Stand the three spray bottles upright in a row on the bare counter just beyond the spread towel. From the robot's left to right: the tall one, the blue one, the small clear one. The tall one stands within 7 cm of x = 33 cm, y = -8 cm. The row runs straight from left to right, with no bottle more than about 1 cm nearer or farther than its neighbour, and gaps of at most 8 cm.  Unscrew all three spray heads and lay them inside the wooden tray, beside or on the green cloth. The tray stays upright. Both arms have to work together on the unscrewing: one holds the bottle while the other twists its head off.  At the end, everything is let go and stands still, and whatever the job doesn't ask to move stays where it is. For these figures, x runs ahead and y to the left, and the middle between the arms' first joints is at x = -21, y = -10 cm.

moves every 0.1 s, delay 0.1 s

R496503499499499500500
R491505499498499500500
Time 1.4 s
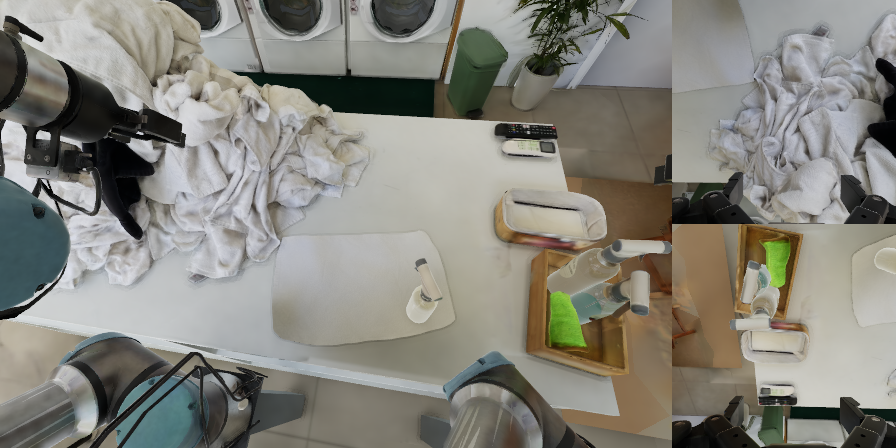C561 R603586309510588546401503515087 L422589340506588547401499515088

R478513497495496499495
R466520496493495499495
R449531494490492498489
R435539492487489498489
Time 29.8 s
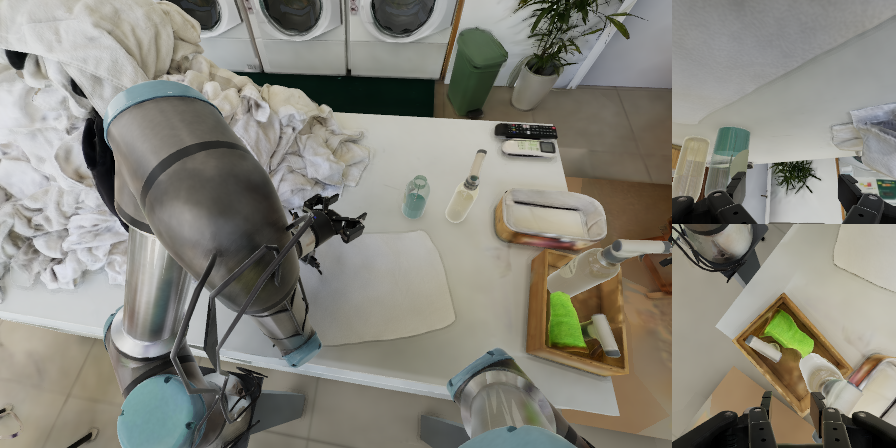C561 R623623293500600500459500591040 L498667356559544568424500565084

R504487545500545500500
R503493536500534500500
R502497524500522500500
R502499514500513500500
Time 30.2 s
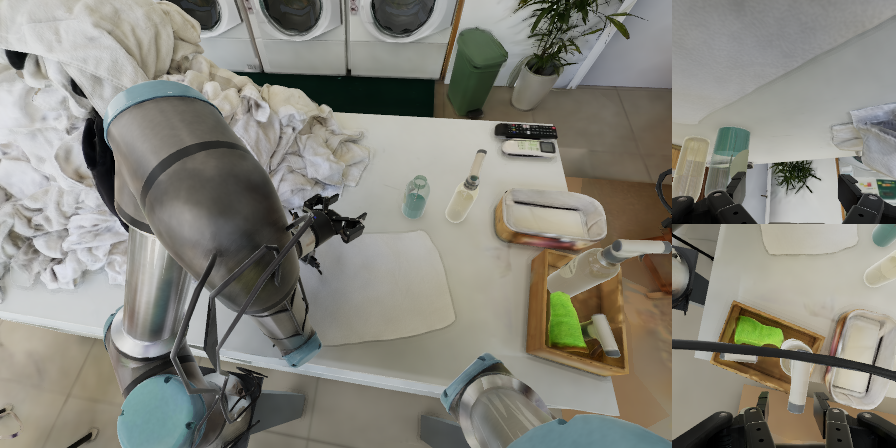C561 R624619304500600500499500600045 L498667356559544568424500565084

R501500508500507500500
R501500504500503500500
R501500502
hold
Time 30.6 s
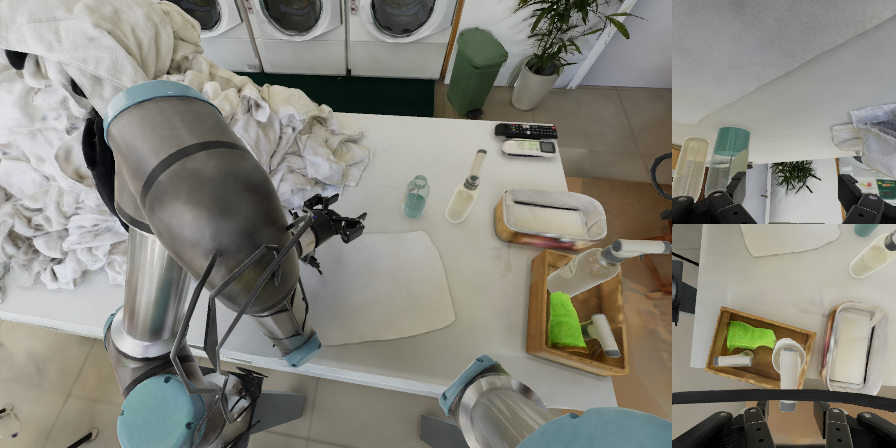C561 R624619307500600500507500600045 L498667356559544568424500565084

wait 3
R497504500
R493507500
R486519499500499500500
R480529499500498500500
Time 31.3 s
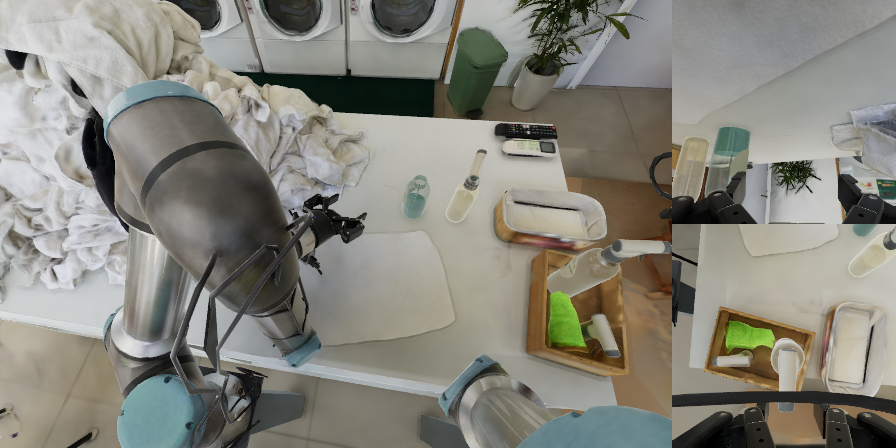C561 R624620307500600500507500600045 L498667356559544568424500565084

R481539499
R484546499
R489542499
R493536499
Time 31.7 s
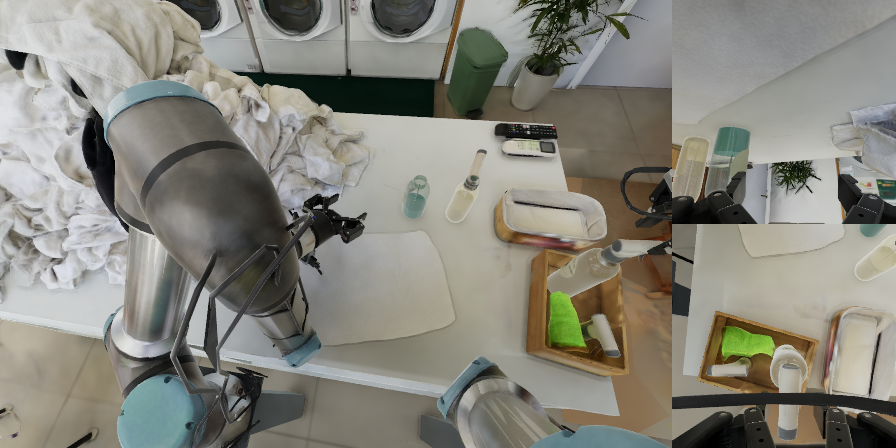C561 R620628307500600500506500600045 L498667356559544568424500565084

R496525499
R498516499
R499509499
R499505499
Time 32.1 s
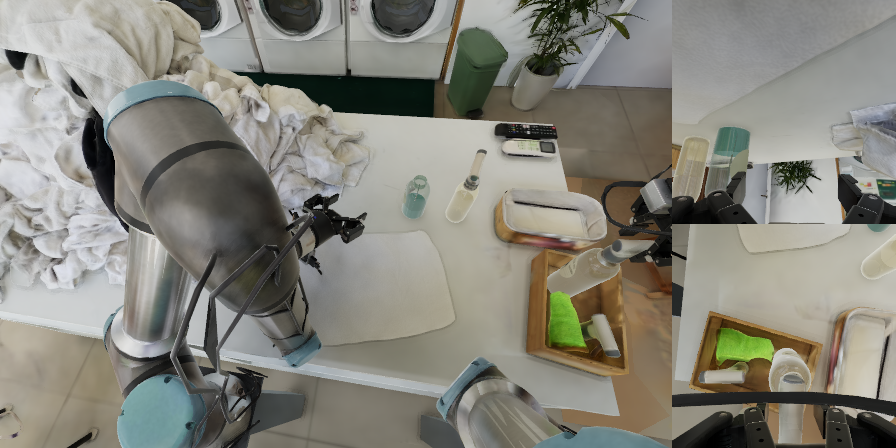C561 R619635307501600500506500600045 L498667356559544568424500565084

R499502499
hold
hold
hold
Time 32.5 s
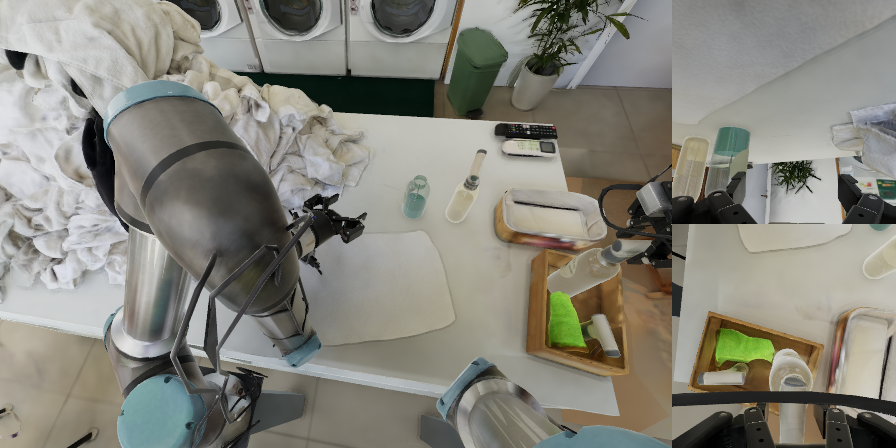C561 R619636307500600500506500600045 L498667356559544568424500565084

hold
hold
hold
hold
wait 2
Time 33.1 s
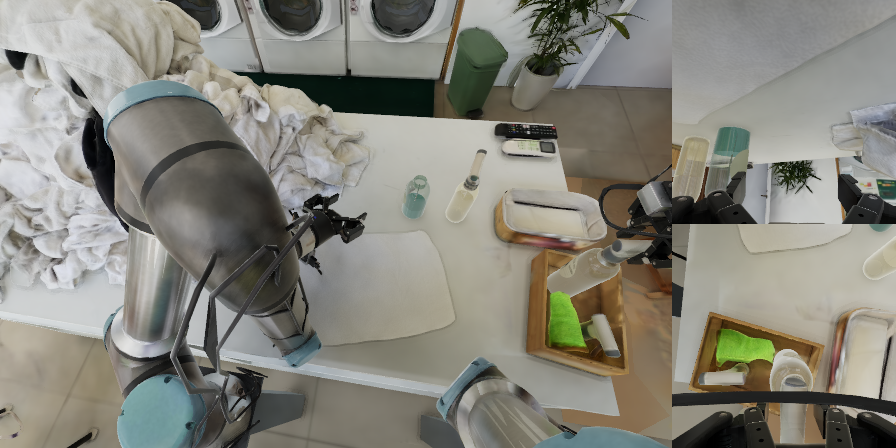C561 R619636307500600500506500600045 L498667356559544568424500565084

hold
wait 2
R500501501500500501460
R501500501500500501460
R501500501500500501460
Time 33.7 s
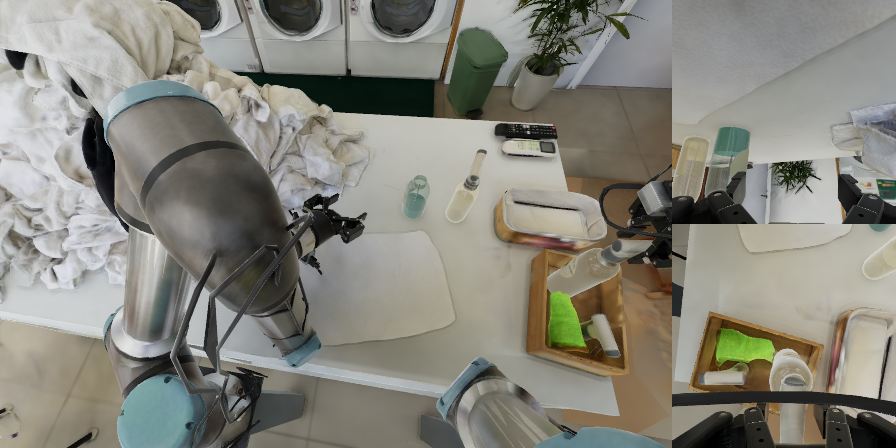C561 R619635307500600500506500600045 L498667356559544568424500565084

R501500501
R500500501500500500470
R500500501500500500477
R500494500500500500477
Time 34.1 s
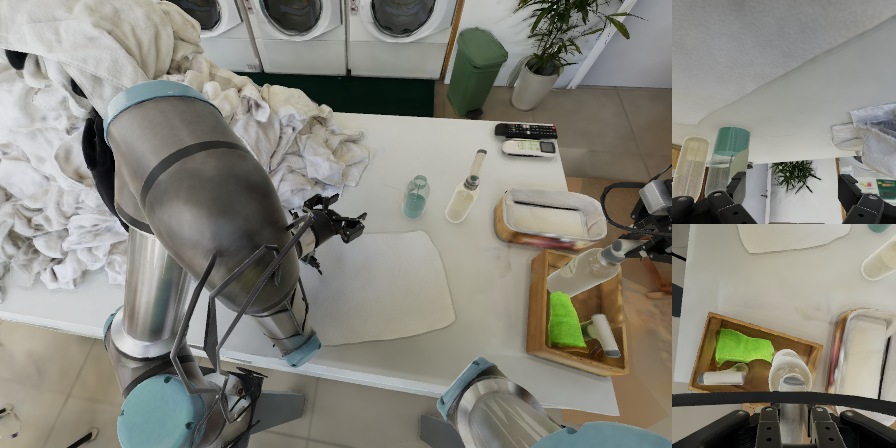C561 R619635307500600500506500600023 L498667356559544568424500565084

R500489500500500500477
R500474500
R500460500
R499439500
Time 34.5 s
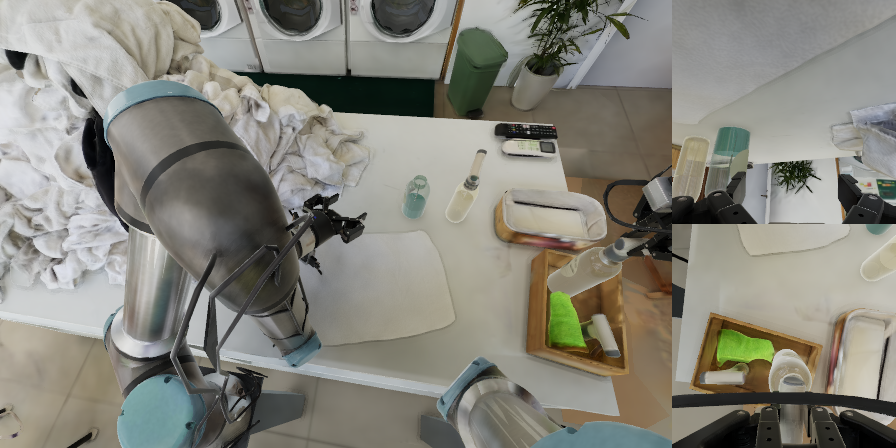C561 R619633307499600500506500600023 L498667356559544568424500565084

R499423500
R487414504500497499490
R475410508500494499490
R454422516500490499490
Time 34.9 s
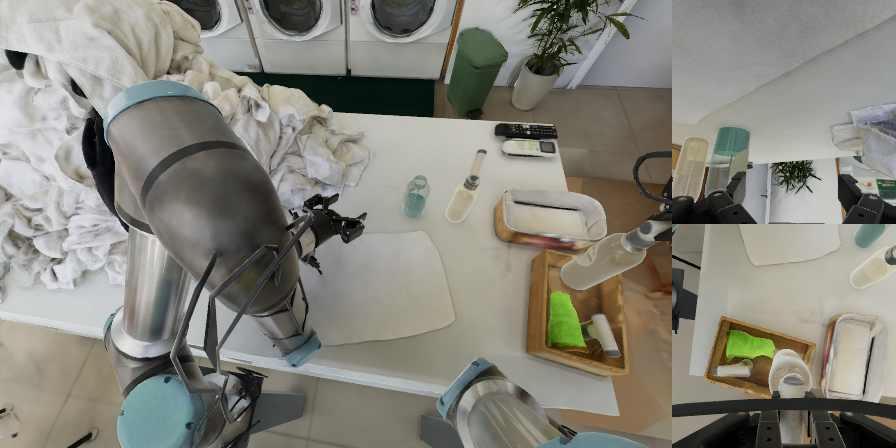C561 R618617308499600500505500600023 L498667356559544568424500565084

R437435522500486499490
R423454527500483500490
R413470531500480500490
R408484533500479500490
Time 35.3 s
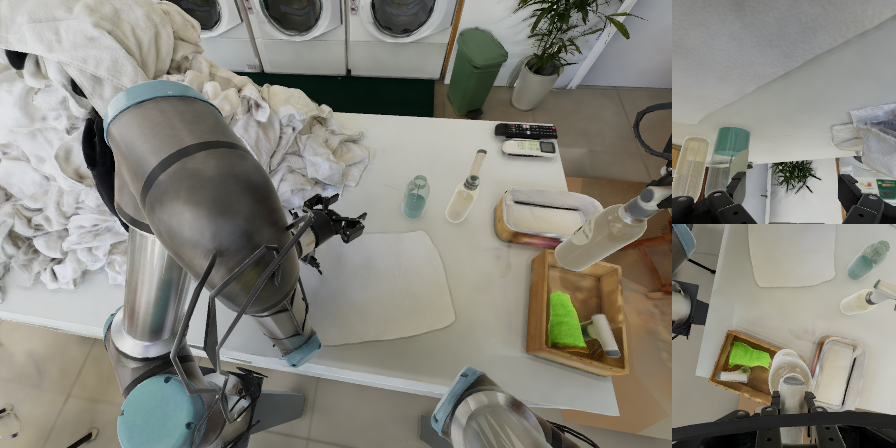C561 R605600313500600500494500600023 L498667356559544568424500565084

R405493535501478500490
R404499537501478500490
R404502540501478500490
R405503543500478500490
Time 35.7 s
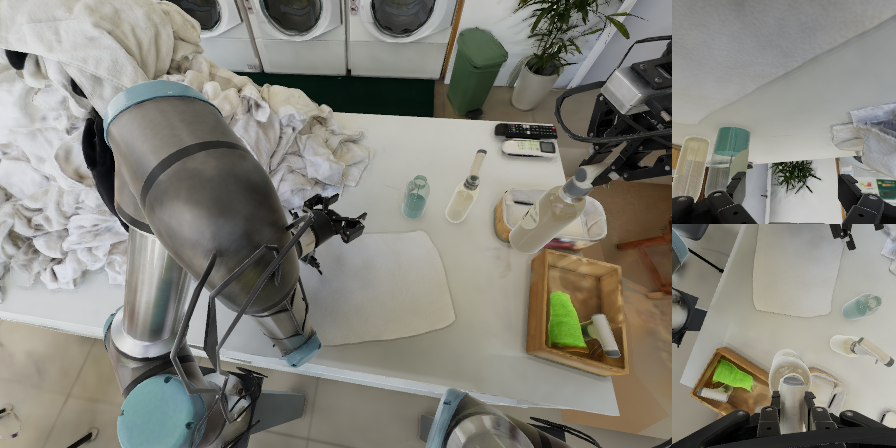C561 R583598322500600500477500597023 L498667356559544568424500565084

R406504546500478500490
R407505549500477500490
R409505551500477499490
R410505554501477499490
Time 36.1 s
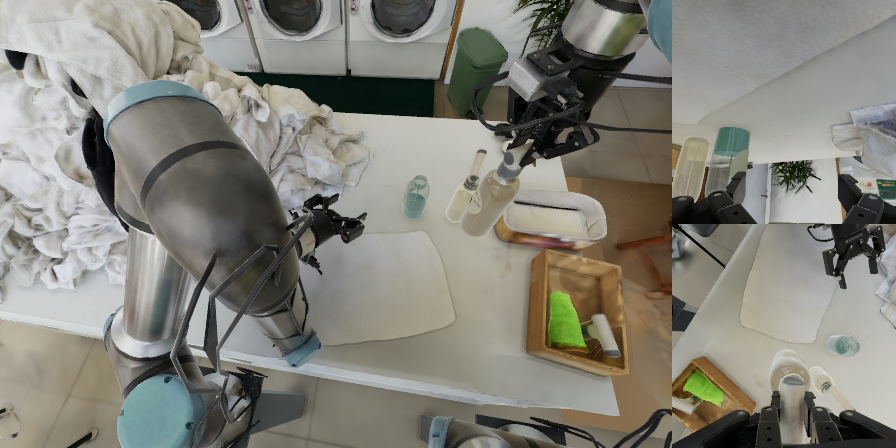C561 R561599333500600499459500591023 L498667356559544568424500565084

R412505557501478499490
R414507559501478500490
R416509561500478500490
R418519561500478500490
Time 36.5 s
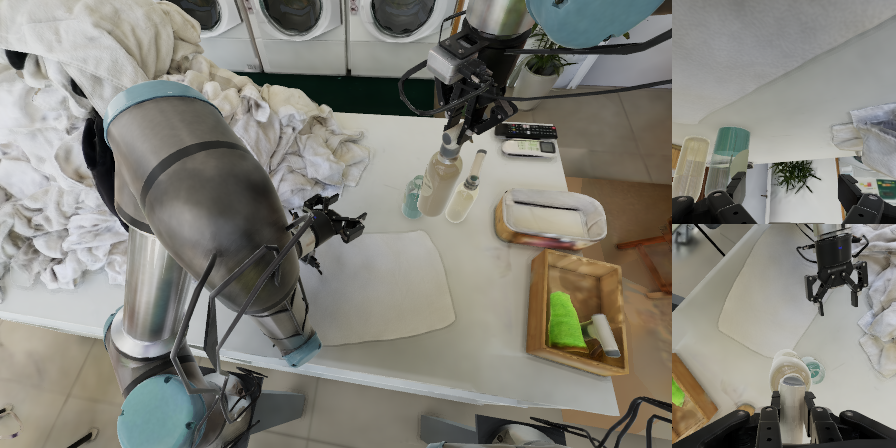C561 R540600346500600500443500582023 L498667356559544568424500565084

R421527560500479500490
R428544554500481500490 L502502503
R436558549501483500490 L504503506
R450571538501487500490 L511508514
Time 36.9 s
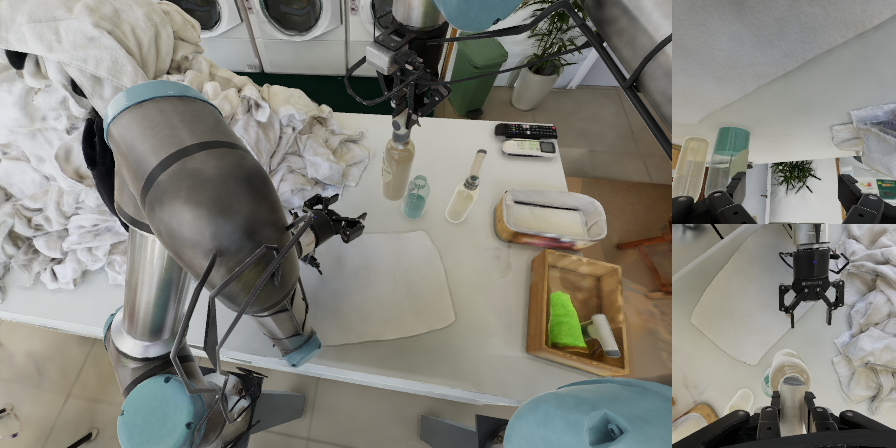C561 R523605359500600499431500572023 L498667356559544568424500565084

R463580528501490500490 L518514522
R476577517500494500490 L524518529
R486571509500496500490 L528522534
R492556504 L530523535
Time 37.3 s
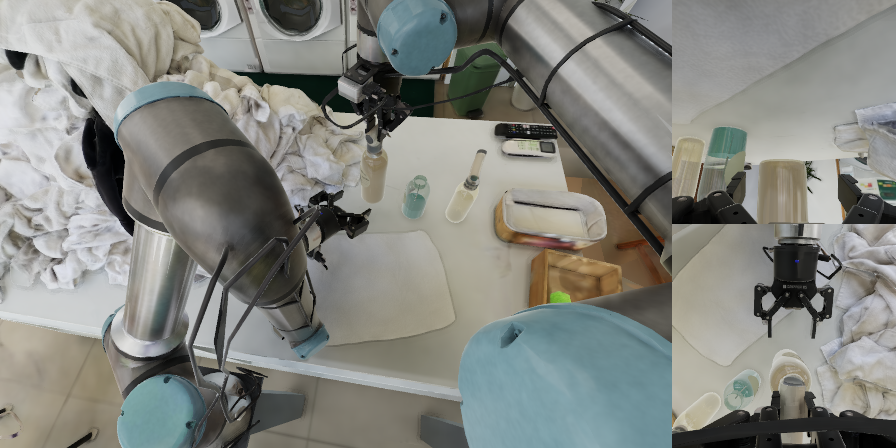C561 R511622369500600500423500564023 L501669360559544568424500565084

R496543502 L530523535
R498528500 L525520529
R499516500 L520516524
R499509499 L513511516
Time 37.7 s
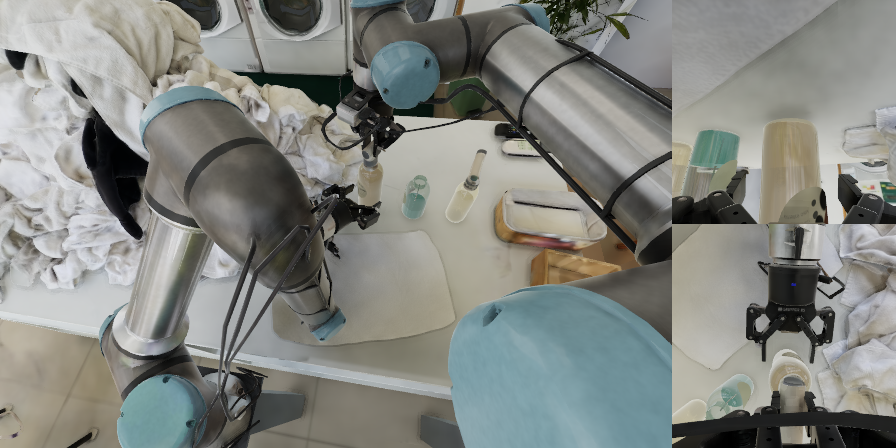C561 R510635370500600500422500563023 L509675369559544568424500565084

R499504499 L508507509
R499502499 L504504505
L502503502
L501502501
